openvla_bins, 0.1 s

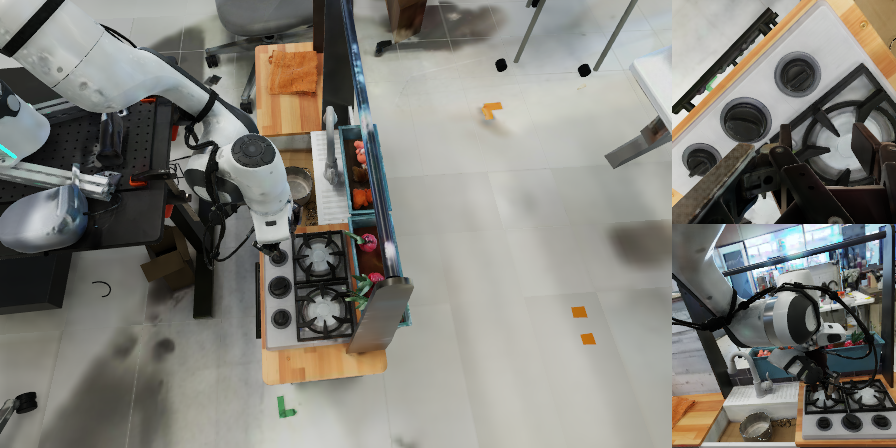R -124 45 955, 3 48 87, 60 -71 37, 49. Camera 1100, 1 -45 -90

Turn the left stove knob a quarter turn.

126 133 139 128 128 129 138
